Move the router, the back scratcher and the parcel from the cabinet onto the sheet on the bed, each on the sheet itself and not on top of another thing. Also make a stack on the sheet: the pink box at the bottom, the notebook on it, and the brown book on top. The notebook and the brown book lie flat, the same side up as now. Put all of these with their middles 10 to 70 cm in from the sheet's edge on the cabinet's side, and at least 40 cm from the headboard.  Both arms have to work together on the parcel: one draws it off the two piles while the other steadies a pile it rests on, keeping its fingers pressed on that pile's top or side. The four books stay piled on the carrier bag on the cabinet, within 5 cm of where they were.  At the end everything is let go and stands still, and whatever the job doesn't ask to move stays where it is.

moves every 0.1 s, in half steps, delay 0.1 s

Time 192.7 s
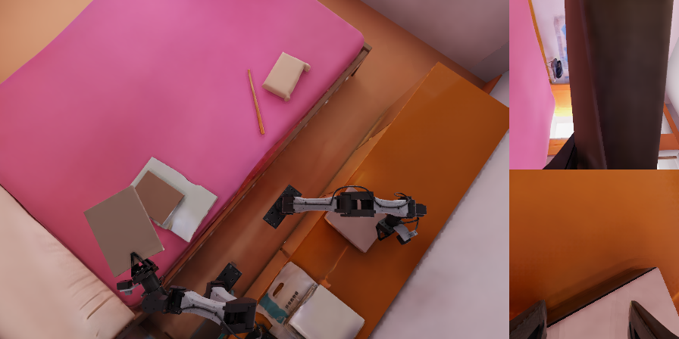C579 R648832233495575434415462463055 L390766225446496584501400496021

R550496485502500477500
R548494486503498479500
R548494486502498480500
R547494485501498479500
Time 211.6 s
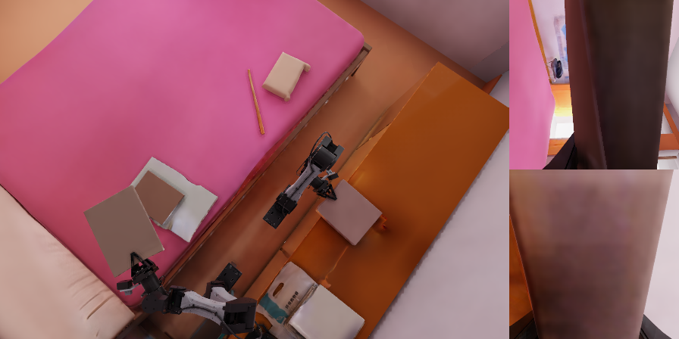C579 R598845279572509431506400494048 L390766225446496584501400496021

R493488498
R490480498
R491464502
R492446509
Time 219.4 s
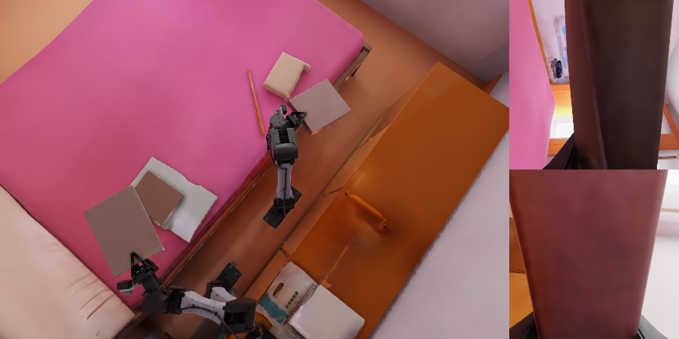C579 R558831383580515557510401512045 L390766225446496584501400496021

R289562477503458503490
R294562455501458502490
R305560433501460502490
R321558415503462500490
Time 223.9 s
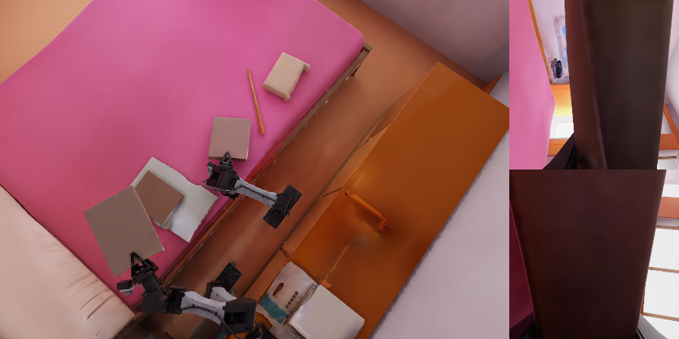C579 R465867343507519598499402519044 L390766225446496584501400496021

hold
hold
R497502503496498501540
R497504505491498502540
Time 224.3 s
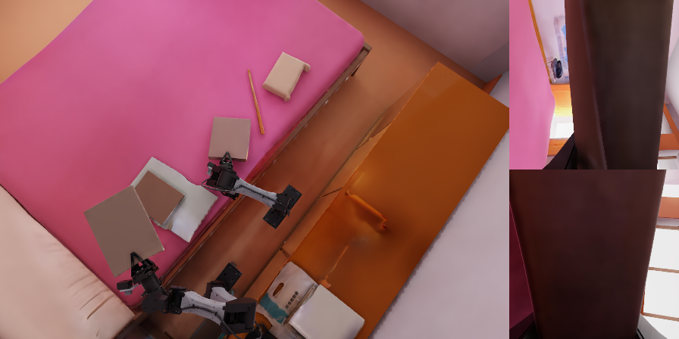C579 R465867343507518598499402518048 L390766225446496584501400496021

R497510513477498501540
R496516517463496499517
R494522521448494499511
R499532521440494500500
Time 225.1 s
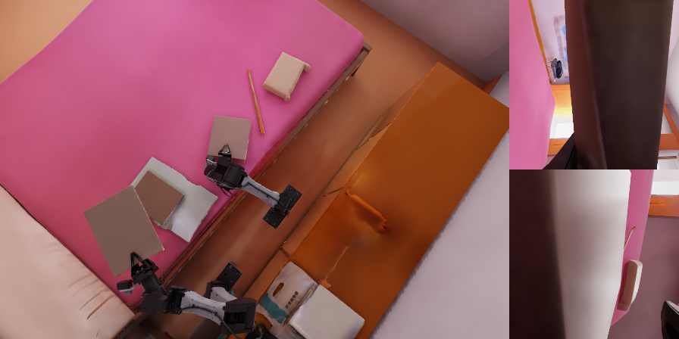C579 R464869347506543590505410543097 L390766225446496584501400496021

R506524441478496492500
R507520432481496492500
R507506427484496493500
R511494431486498493500
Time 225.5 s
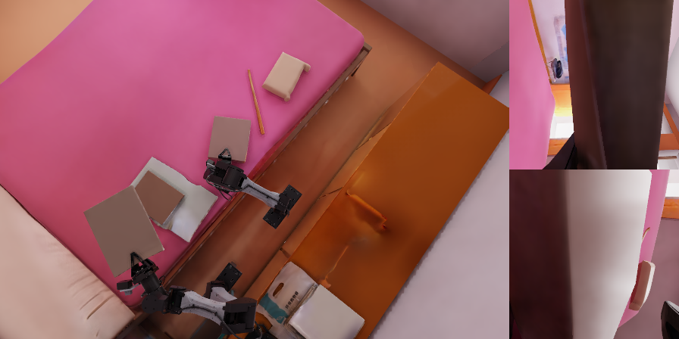C579 R463871341505547588504412547098 L390766225446496584501400496021

R515470436488502492500
R519458435488502489500
R528440446486502486500
R537428457486502483500
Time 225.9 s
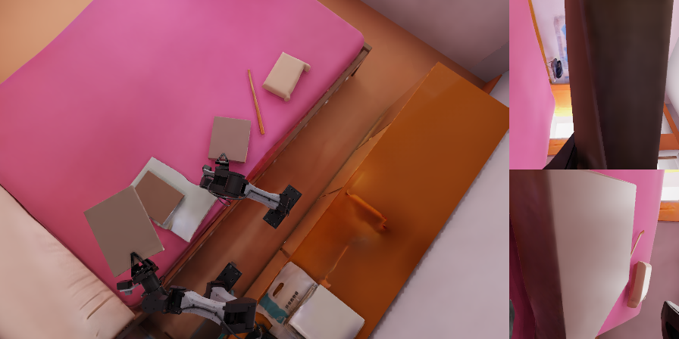C579 R459861332501546589509411545098 L390766225446496584501400496021

R544442472485502479500
R545460479485502476500
R547496479484500474500
R545516479484498474500
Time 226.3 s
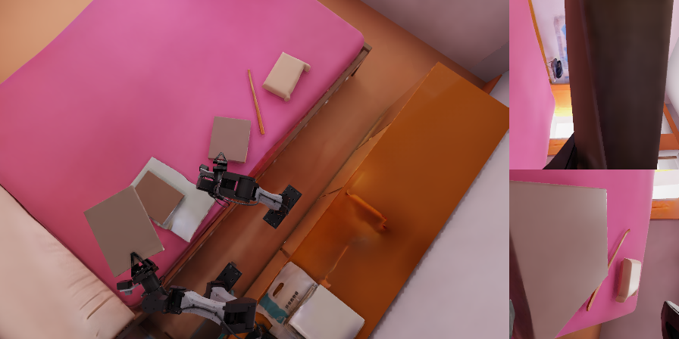C579 R459848331502545589511411545098 L390766225446496584501400496021

R540524480484498477500
R536522481485498479500
R532520482485498481500
R530520483486498483500
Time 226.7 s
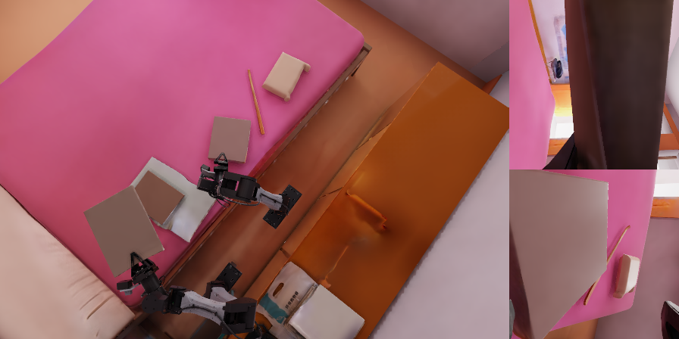C579 R460849331504546589509411545098 L390766225446496584501400496021

R527518483487498485500
R520516486487498487500
R514512489490498490500
R511510494492498491500
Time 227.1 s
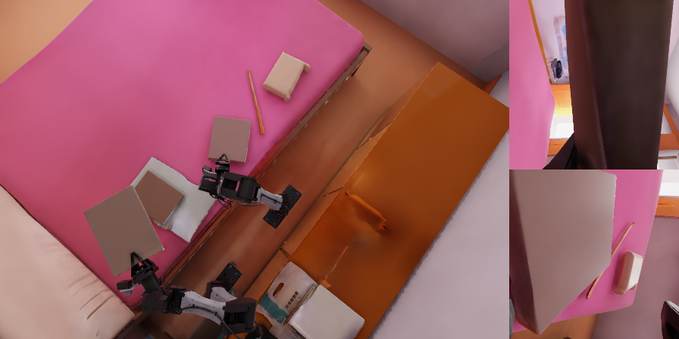C579 R463850330505549587505413549098 L390766225446496584501400496021

R507506496495498494500
R504504499
hold
hold
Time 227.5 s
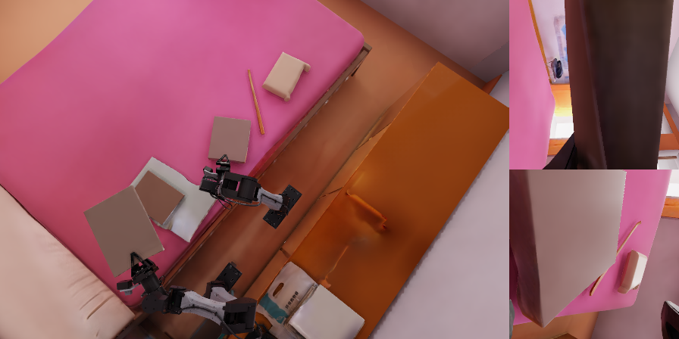C579 R464852329506551586502414551098 L390766225446496584501400496021

hold
R501498507502502499500
R504498520500506500500
R510496541498510501500
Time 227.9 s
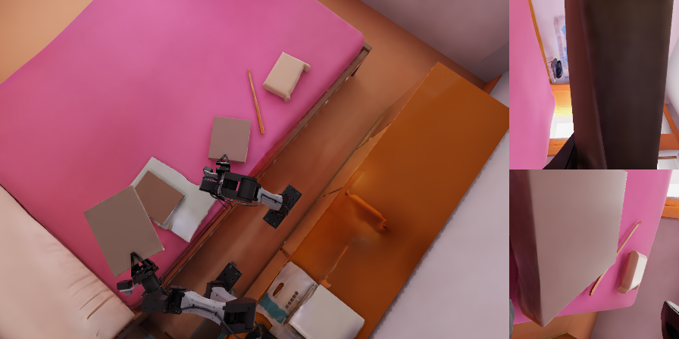C579 R464852329506552585502414552098 L390766225446496584501400496021

R515494565497516503500
R525492593495522504500
R532490614497524505500
R544488629494524505500
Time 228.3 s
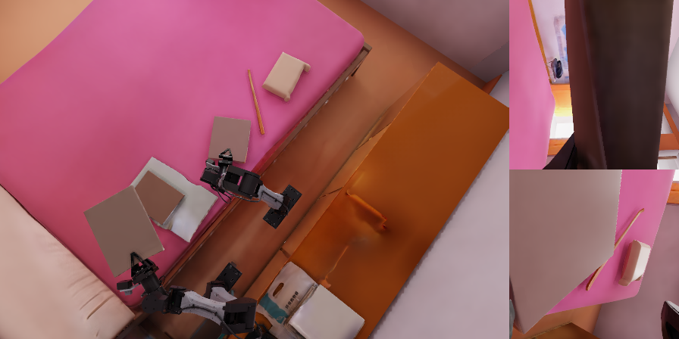C579 R470851341516554583508416553098 L390766225446496584501400496021

R560486642495526507500
R578482654495526507500
R600478662498528507500
R622474664499526506500
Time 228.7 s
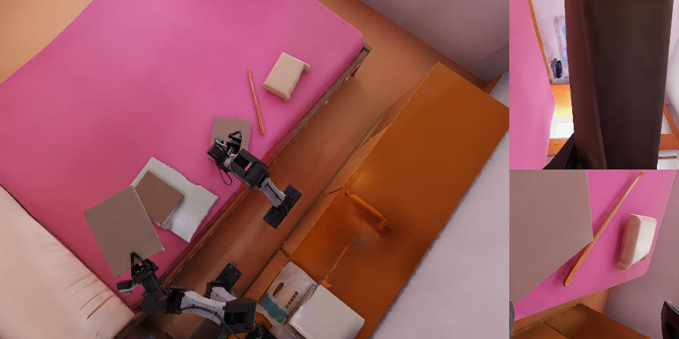C579 R482848361529556577518417553098 L390766225446496584501400496021

R646472662502526506500
R671468654504526505500
R694464644505524503500
R709462628507522499500
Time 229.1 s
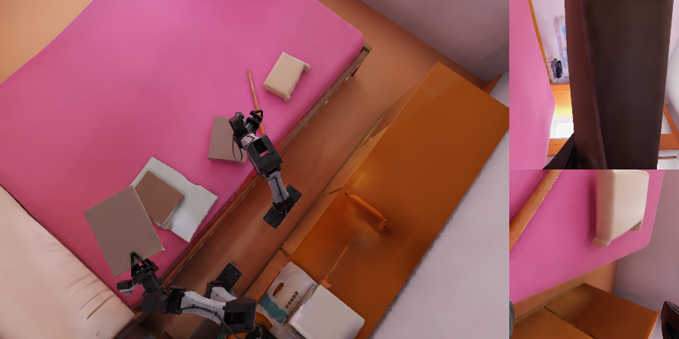C579 R511842386543557570532418548098 L390766225446496584501400496021

R723460607507520496500
R729458586508520494500
R728460563508518491500
R725460543510516490500
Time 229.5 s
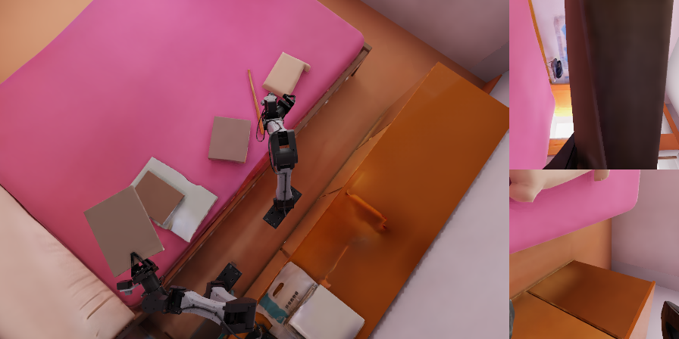C579 R556832401558553562539415537098 L390766225446496584501400496021

R711462523508514488500
R692464510508512488500
R669466503507508486500
R638470500507506489500
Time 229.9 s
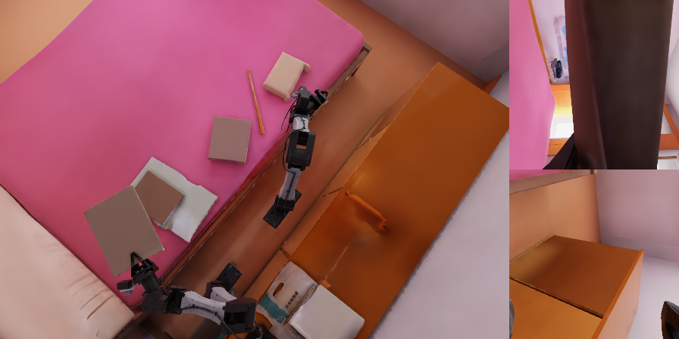C579 R587826400567549556539413531098 L390766225446496584501400496021

R605480502507502489500
R566490508506500492500
R534500516506498495500
R515502521506496498500
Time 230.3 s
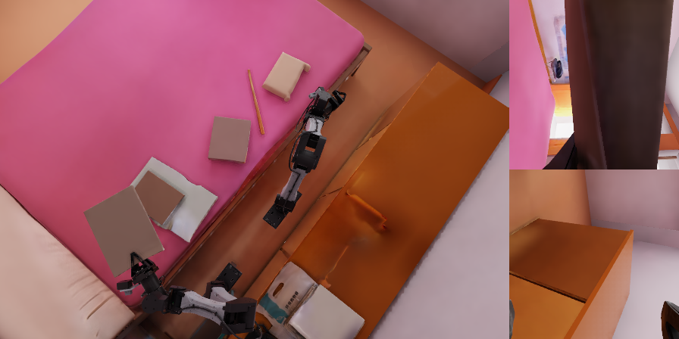C579 R604822397572546552537411528098 L390766225446496584501400496021

R508502522506496498500
R508502522506498498500
R508504519506498498500
R508504519506498498500
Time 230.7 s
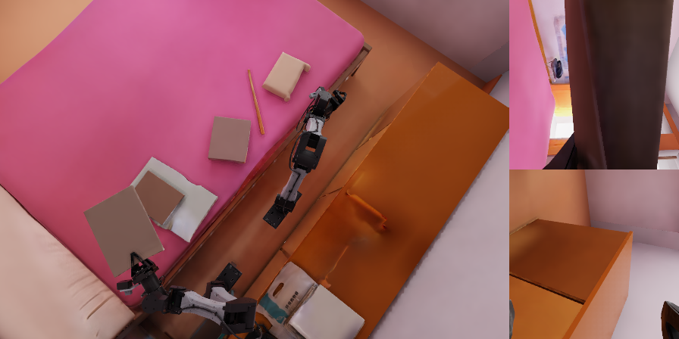C579 R605822398571546553536411529098 L390766225446496584501400496021

R507506515506498498500
R505502509
R504496507
R501492504
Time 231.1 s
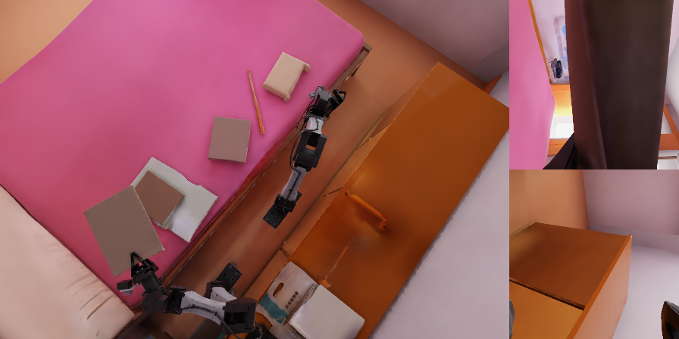C579 R605823399571545554535411528098 L390766225446496584501400496021

R501494502
hold
hold
hold
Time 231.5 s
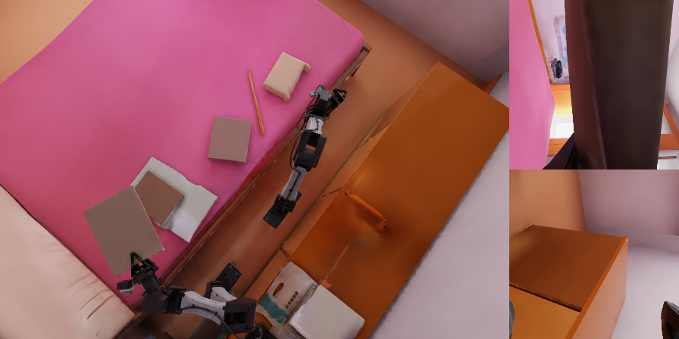C579 R605822400571543555534410527098 L390766225446496584501400496021

hold
L497500503
L491500515499504498490
L484500531499506498490
L472498551500510497490
L467490574500512500490
L464486595500514503490
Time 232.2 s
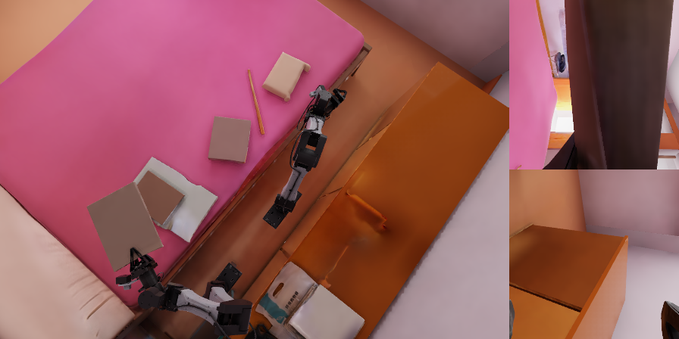C579 R605822400571543555534410527098 L388770230449500586495400497021

L463488616499516506490
L468496638498516507490
L478510658498518507490
L493526677498520507490
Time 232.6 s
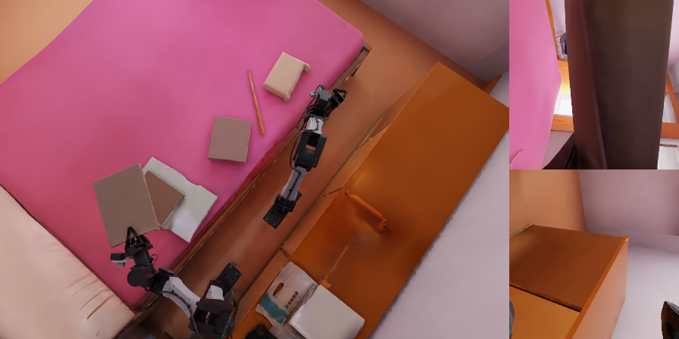C579 R605822400571543555534410527098 L384773251460504592489401500021

L510540694499520508490
L534554705498520510490
L562566713499522511490
L591576710500522513490
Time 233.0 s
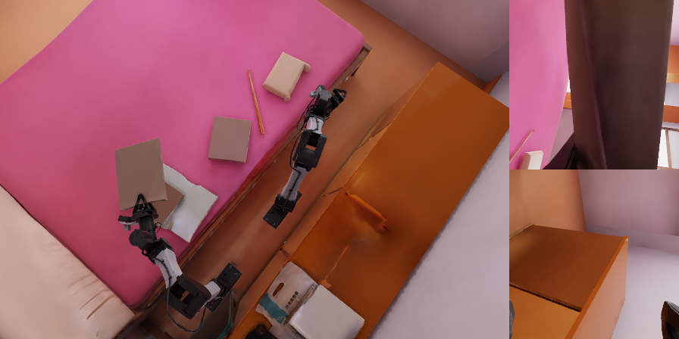C579 R605822400571543555534410527098 L390790288477514596485402510021

L617586704503522513490
L641594687503522513490
L659600667504520515490
L670600643507520515490
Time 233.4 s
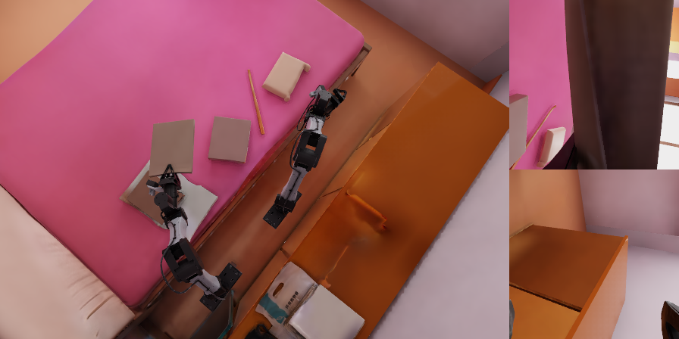C579 R605822400571543555534410527098 L415814321493521597488403521021

L672598617507518515490
L667590593510516515490
L654578570511512514490
L634562553515510511490
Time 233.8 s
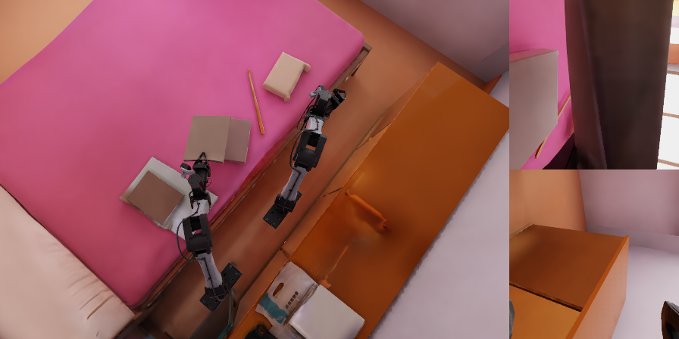C579 R605823400571544555534410527098 L443836335505527596494404527021

L609542537516508510490
L578520529518504509490
L545496523519502508490
L509472521519496505490
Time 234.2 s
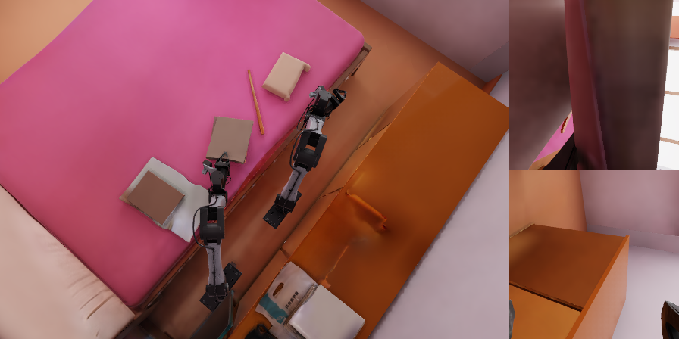C579 R605823400571544555535410527098 L465850339512530595500405530021

L493462516519496505490
L490462513518496503490
L495464512517498502490
L496468511515500503490
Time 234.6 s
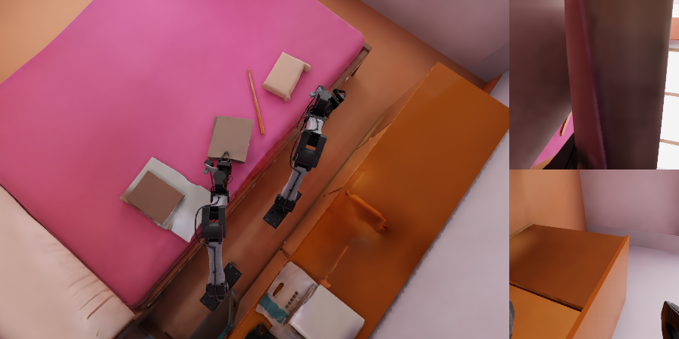C579 R605823400571544555535410527098 L465850339510528595500404529021

L497468513515500503490
L499472511514500501490
L498478510511500501490
L498488504507500502490
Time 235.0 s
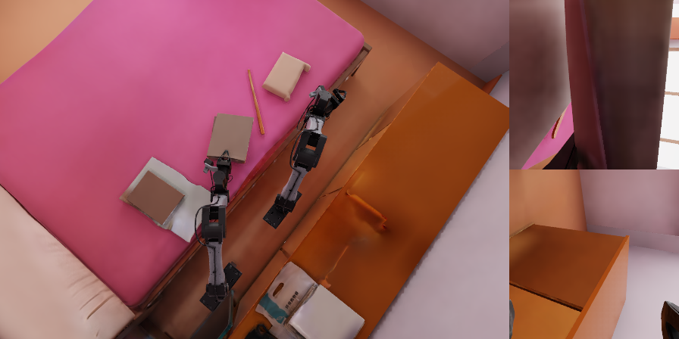C579 R605823400571544555535410527098 L465847341510524597501403524021

hold
L497508497
L497512497
L497510497
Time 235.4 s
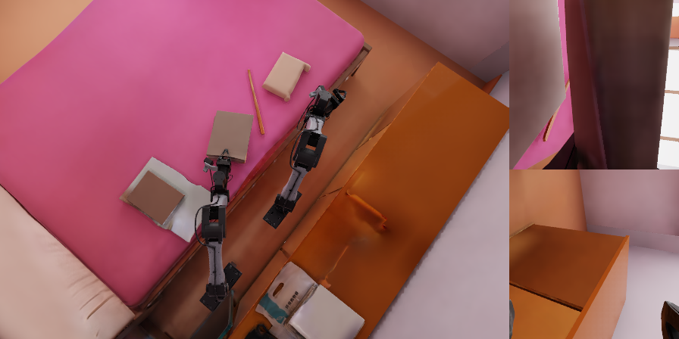C579 R605823400571544555535410527098 L465846341510521597502402521021

L499506498
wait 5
L502514499
L502524499
L502538499
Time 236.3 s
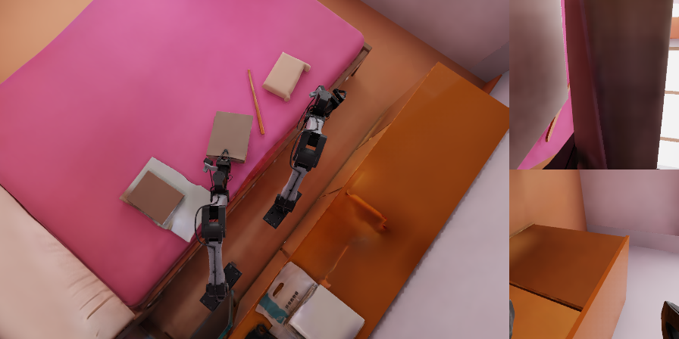C579 R605823400571544555535410527098 L465847341510521597502402521021

L502544499
L502536499
L501522502
L501504507507500499490
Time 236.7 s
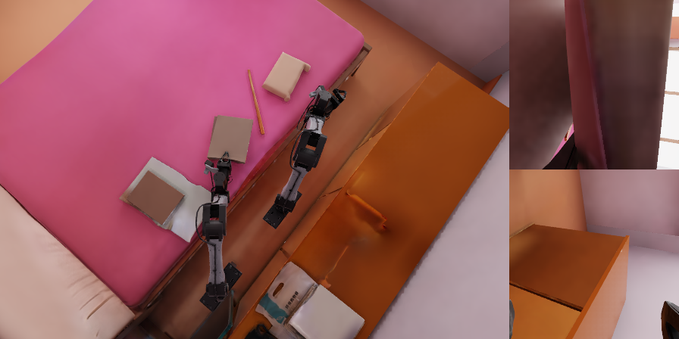C579 R605823400571544555535410527098 L465854340510525596502403525021

L501506507
L501510504
L501512502
L502512499
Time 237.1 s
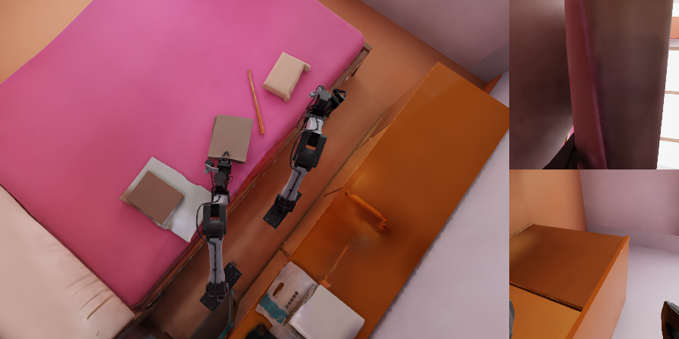C579 R605823400571544555535410527098 L465856341510523597502403523021

L502514499
L502512499
L502510499
L502510499
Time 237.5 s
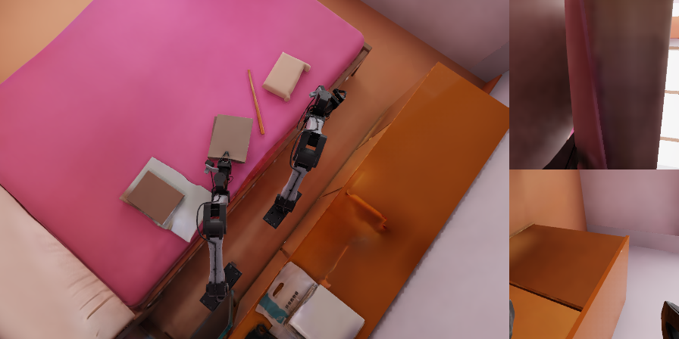C579 R605823400571544555535410527098 L465856341510522597502402522021

L502510499
L502510499
L502508499
L500508497
L500508497
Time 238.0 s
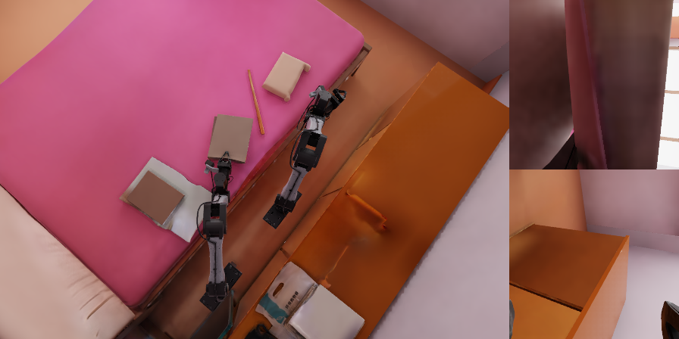C579 R605823400571544555535410527098 L465857341510521597502402521021

L500506497
L500506497
L502506499
L502506499
L502506499
L502506499
L502504499
L502504499
L502504499
L499504498
L499504498
L500508500494500499540
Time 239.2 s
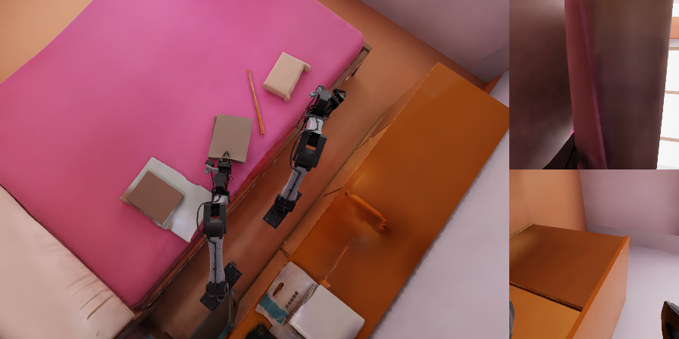C579 R605823400571544555535410527098 L465857341510521597502402521021

L501512502490500500540
L501524504478500502536
L501538504467500504507
L499550506455500506500
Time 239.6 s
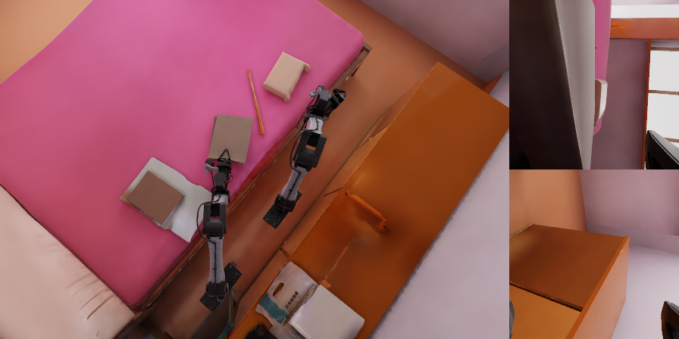C579 R605823400571544555535410527098 L465856342510521597501402521064

L500554503450500505500
L499548498451500507500
L498540494457500507500
L496526480467500507500
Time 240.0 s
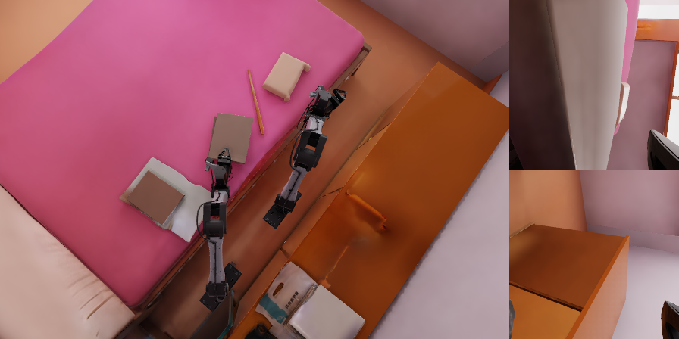C579 R605823400571544555535410527098 L465862345509536593501407536066

L495516468474502506500
L493516451477502506500
L493516435479502507500
L497514430482502507500
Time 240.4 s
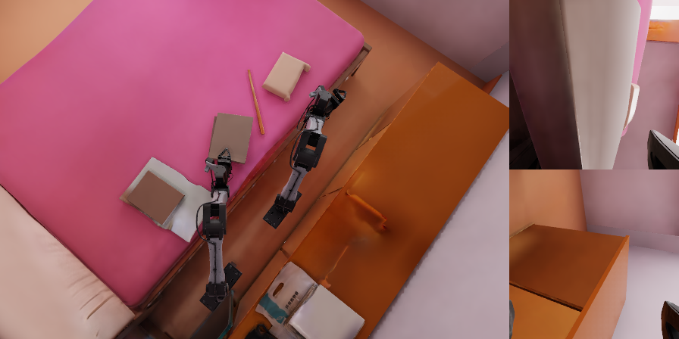C579 R605823400571544555535410527098 L464863342509541591501409541066

L497514430484502506500
L495506431487504506500
L494500430487504506500
L492470437489502506500
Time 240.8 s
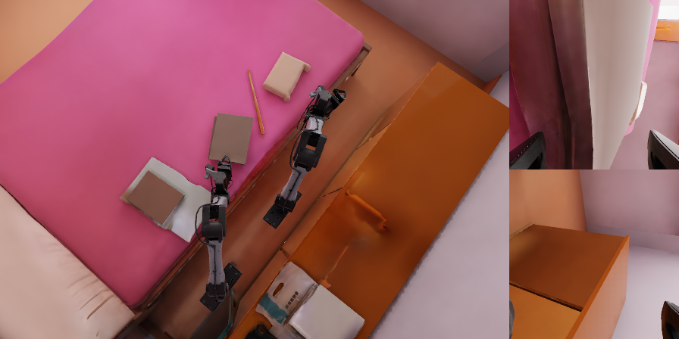C579 R605823400571544555535410527098 L464863333509543590501410543066

L491458435488502505500
L493450441484504506500
L493452444481504505500
L496472451478504505500
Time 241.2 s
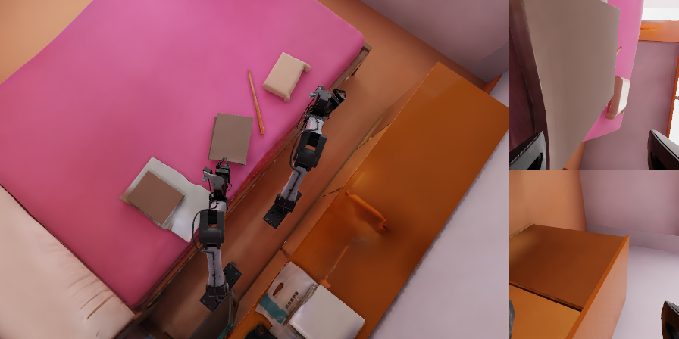C579 R605823400571544555535410527098 L463847329508536593501407536066

L499498454473504504500
L500540453465504505500
L501568450463504505500
L502578449463504505500
